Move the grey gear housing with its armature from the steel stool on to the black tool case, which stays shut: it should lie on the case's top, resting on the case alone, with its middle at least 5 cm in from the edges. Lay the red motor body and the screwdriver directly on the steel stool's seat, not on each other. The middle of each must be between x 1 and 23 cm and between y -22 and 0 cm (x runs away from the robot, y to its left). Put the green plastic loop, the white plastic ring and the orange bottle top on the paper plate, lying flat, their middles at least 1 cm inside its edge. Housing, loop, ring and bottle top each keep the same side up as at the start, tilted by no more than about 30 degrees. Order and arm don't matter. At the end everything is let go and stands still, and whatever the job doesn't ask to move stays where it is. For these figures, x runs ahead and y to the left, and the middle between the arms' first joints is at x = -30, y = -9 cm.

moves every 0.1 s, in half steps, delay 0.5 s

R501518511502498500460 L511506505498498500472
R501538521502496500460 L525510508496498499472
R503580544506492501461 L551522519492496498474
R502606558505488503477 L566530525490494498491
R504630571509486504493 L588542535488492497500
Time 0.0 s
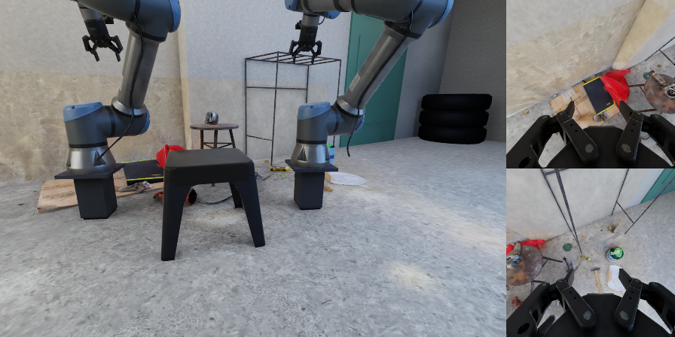C515 R560460584495588548599498512087 L336461558498588548600499507088

R503634575507484504500 L598546537488492497500
R505638576510484502500 L607548540486492497500
R505638576507484504500 L606548539485492496500
R505638576509486504500 L606548539484490498500
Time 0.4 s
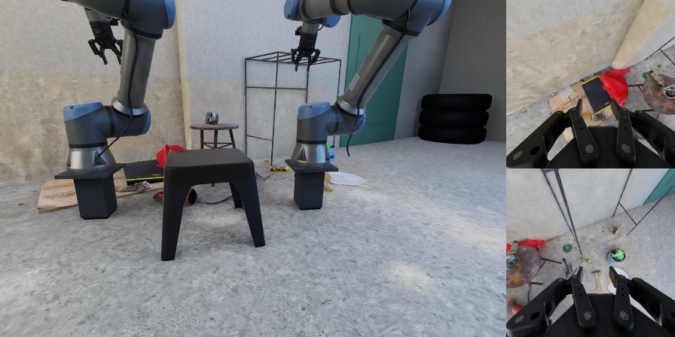C515 R561469589493586550599499516051 L342463560497589546600498509060

R505640576509486504500 L605546541486490498500
R503640575510484502500 L605546541486490498500
R503640575509484504500 L605546541486492497500
R503638575507484504500 L606546539486492497500
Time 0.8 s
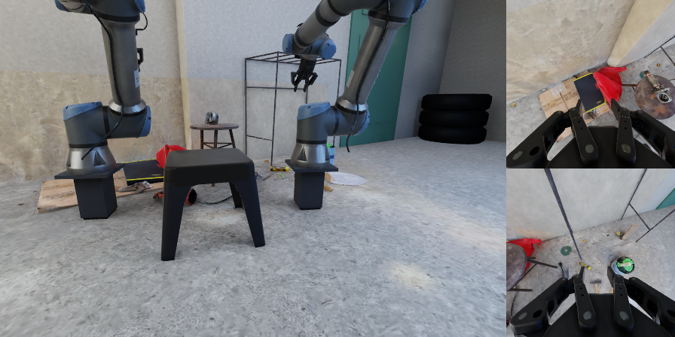C515 R561493602486583553597500525048 L359471567497592538599497515060

R506640574507486504500 L606544539486492497500
R505638576508484502500 L605544541486490497500
R505638576509484504500 L605546541486490497500
R503638577509484504500 L606548539486490497500
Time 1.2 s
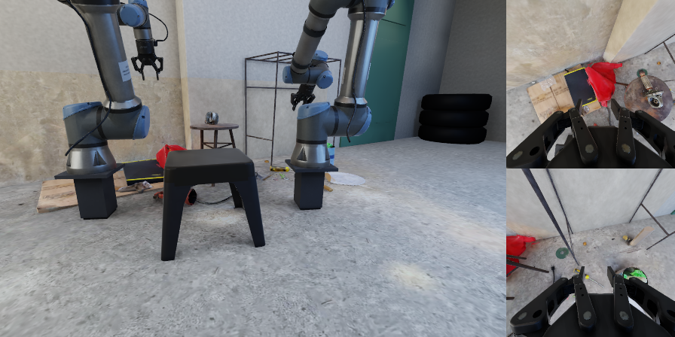C515 R562517616479579557594501534048 L378479574496596529598497521060

R501640577509486504500 L604548539484492498500
R485634581509486504500 L606546539484492498500
R472628586509486504500 L606546539484492498500
R440608588508488502500 L606546539486490497500
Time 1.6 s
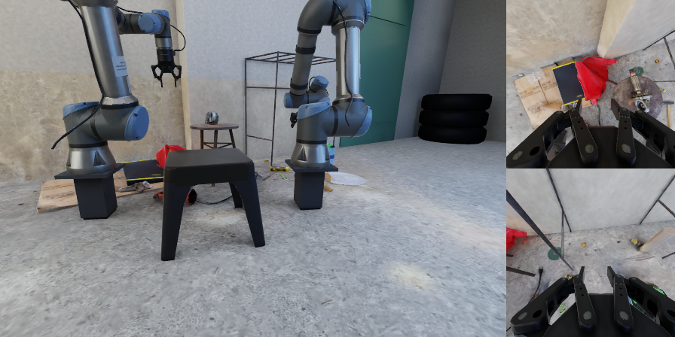C515 R562542630471576558590501543048 L397487581497598521596497526060

R417594590504492501500 L606548539486490497500
R392564582 L598544535488492497500
R387546578 L589540531488492497500
R406522554 L562528522490494498500
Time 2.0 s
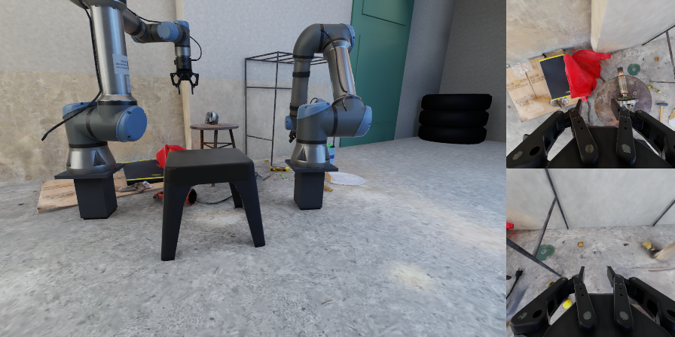C515 R561566644464571560586501552048 L416495588498599512595498532060

R430514540 L547522516492496498500
R467506516 L523510508
R483504508 L512506503
hold
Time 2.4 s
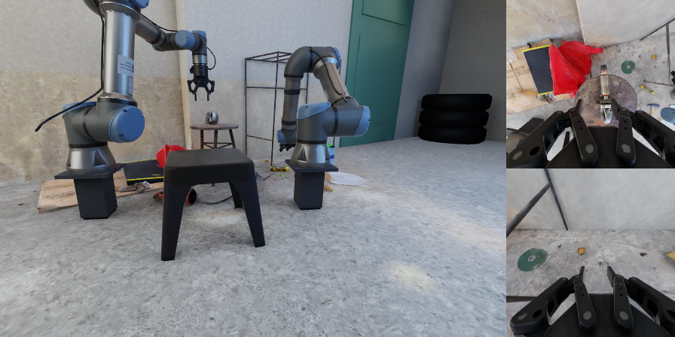C515 R546581660460569560583500556048 L434503595499600504593499537060

hold
R485514511 L501518496
R471524524 L500536492
R443550545 L501574490
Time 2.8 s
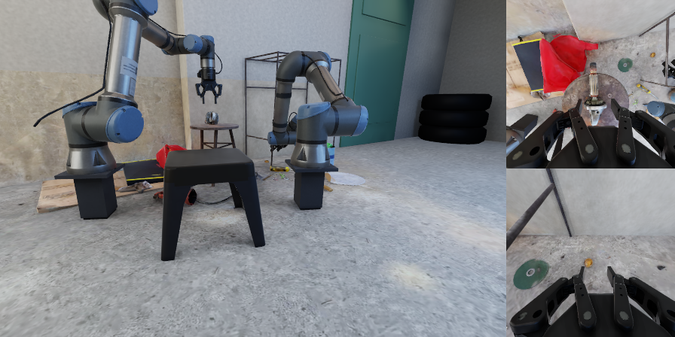C515 R535583666460569560583500556048 L442507598500600500592500539060

R430568556 L500596492
R441578545 L501600494
R469574523 L500586498
R493552504 L502560499
R497536503 L500542500
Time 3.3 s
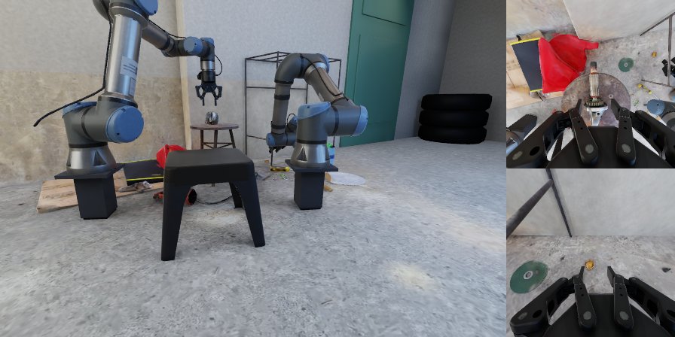C515 R531586669460570560583500555048 L441510597500600500592500539060

R500514500 L500520500
R500506500 L500510500
hold
hold
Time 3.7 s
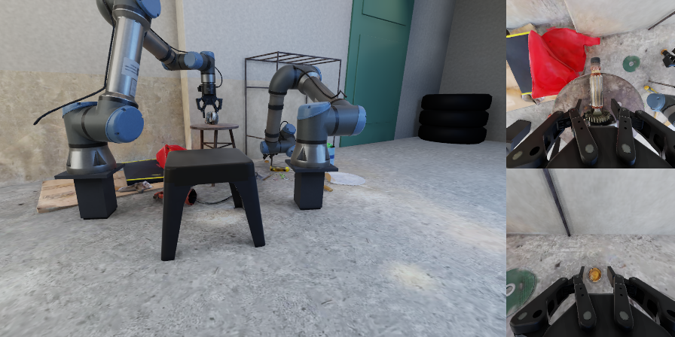C515 R523599676460570560583500555048 L442526597500600500592500539060

hold
R500498500500500500460 L500502498500500502460
R500496502500500500460 L500502498500500500460
R500496502500500500460 L500500498500500500460
